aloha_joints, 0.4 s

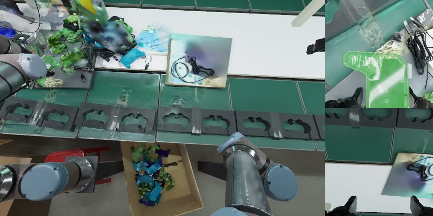R joints 44 -128 111 -94 -70 -41, 373 -458 1180, 50 0 -87, 1 100 0, 88. L joints 93 -91 122 -135 -87 44, 485 570 912, 25 5 -97, 62 76 20, 73. Camera 78 4 1507, 33 0 -94, 1 -100 1
[1.623, -1.583, 2.127, -2.365, -1.525, 0.775, 0.84, 0.775, -2.226, 1.929, -1.648, -1.216, -0.711, 1.00]

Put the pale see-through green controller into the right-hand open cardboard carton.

[1.622, -1.585, 2.126, -2.365, -1.524, 0.774, 0.38, 0.775, -2.226, 1.929, -1.648, -1.216, -0.711, 1.00]
